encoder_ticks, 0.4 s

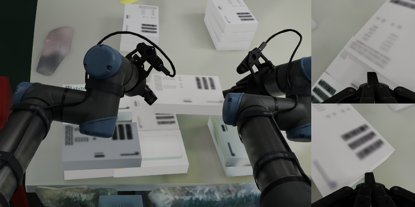R joints -98 -133 -65 -40 119 -53, 862 -385 128, 53 41 -74, 74 -65 17, 0. L joints -103 -140 -53 -38 71 36, 870 -159 128, 50 -44 -74, -78 -60 -18, 0. Camera 6 0 924, 71 -15 -69, -11 -99 11
934,537,1309,1596,3403,1449,0,879,458,1444,1610,2858,2462,0

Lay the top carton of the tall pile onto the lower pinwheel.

959,521,1334,1599,3397,1463,0,897,453,1452,1607,2846,2468,0
